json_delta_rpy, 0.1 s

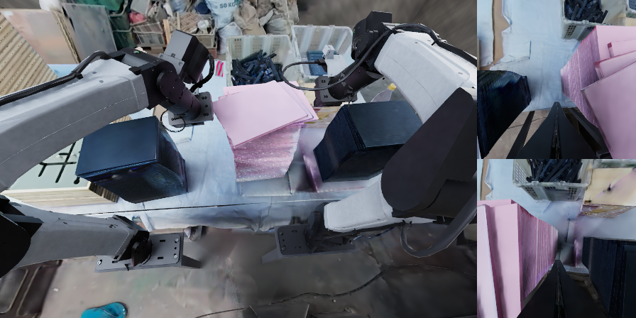R 341 -270 369, 42 13 -90, 11 -99 -10, 0. L 301 63 364, 45 -17 -88, -2 -98 17, 0. Camera -66 -2 765, 50 -6 -86, -7 -100 3

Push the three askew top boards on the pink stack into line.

{"right": {"position": {"x": -0.2, "y": -0.2, "z": -0.4}, "rotation": {"roll": 0.0, "pitch": 0.1, "yaw": 0.0}}}
